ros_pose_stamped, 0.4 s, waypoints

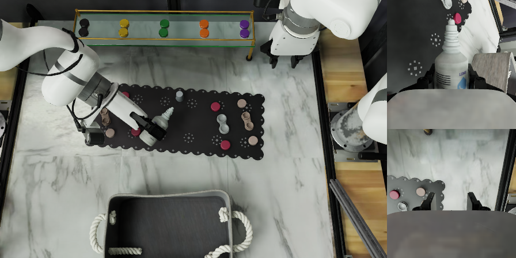R 136 -306 173, 0 0 -100, 2 -100 0, 44. L -28 23 82, -37 -71 -60, -54 -37 76, 44. Camera -340 -81 978, 34 1 -94, 1 -100 -1
right_pose: {position: {x: 0.1356, y: -0.3059, z: 0.1734}, orientation: {x: -1.000, y: -0.012, z: 0.002, w: 0.002}}
right_gripper: {position: 0.0443}
left_pose: {position: {x: -0.0283, y: 0.0230, z: 0.0824}, orientation: {x: 0.826, y: -0.346, z: -0.036, w: 0.444}}
left_gripper: {position: 0.0438}

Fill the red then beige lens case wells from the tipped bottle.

right_gripper: {position: 0.0450}
left_pose: {position: {x: -0.0286, y: -0.0943, z: 0.0823}, orientation: {x: 0.822, y: -0.239, z: -0.065, w: 0.513}}
left_gripper: {position: 0.0332}
